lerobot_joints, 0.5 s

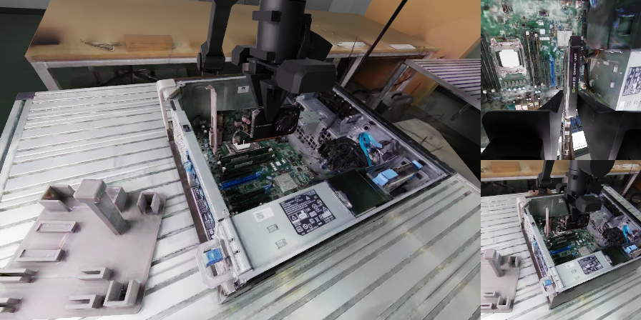R joints 25 120 129 -85 -1 -95, 402 191 213, 22 12 -97, 83 50 25, 12. Camera 678 157 398, -66 2 -75, -13 98 14
{"j1.pos": 25.4, "j2.pos": 120.1, "j3.pos": 129.3, "j4.pos": -84.9, "j5.pos": -0.6, "j6.pos": -95.2, "grip.pos": 14}

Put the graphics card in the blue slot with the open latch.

{"j1.pos": 24.5, "j2.pos": 133.1, "j3.pos": 130.5, "j4.pos": -85.2, "j5.pos": -1.0, "j6.pos": -97.2, "grip.pos": 0}
